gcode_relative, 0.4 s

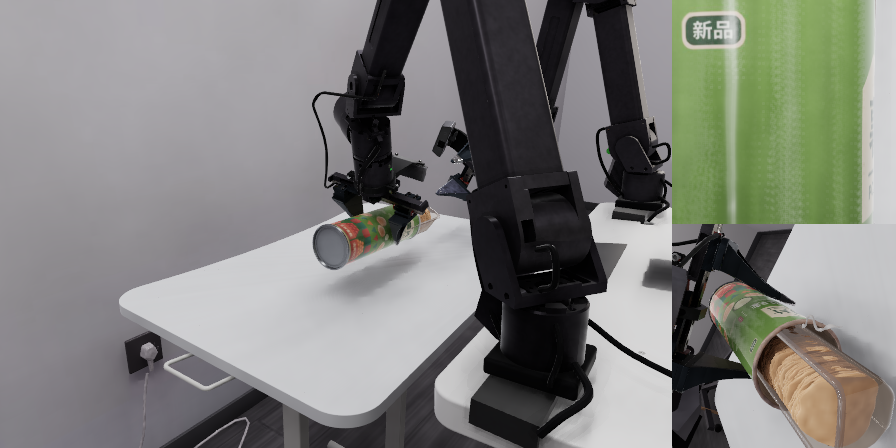R 294 -169 135, 30 93 -22, 46 -34 -82, 81. L 323 28 76, 12 -35 -93, -99 4 -14, 69. Camera -77 667 326, 58 -76 -30, -80 -60 0

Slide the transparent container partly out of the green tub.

T1 G91 G1 X-0.3 Y-0.8 Z7.1 A0.3 B0.2 C0.4 S88.0
T2 G91 G1 X-7.2 Y2.4 Z-34.2 A-0.2 B-0.3 C9.6 S56.6
